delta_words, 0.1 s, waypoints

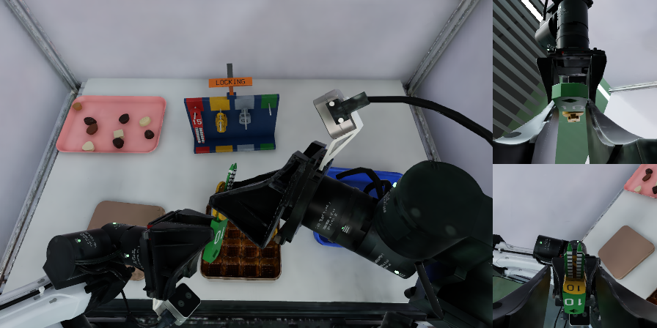R -16 308 140, -85 5 52, 42 67 62, 40. L -43 359 101, 91 -35 -23, 41 68 61, 26. Camera 737, 0 87 49, 100 0 0

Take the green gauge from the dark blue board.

R left 1 away 1 tipnear 1 open 1 L up 1 tipaway 0 close 26
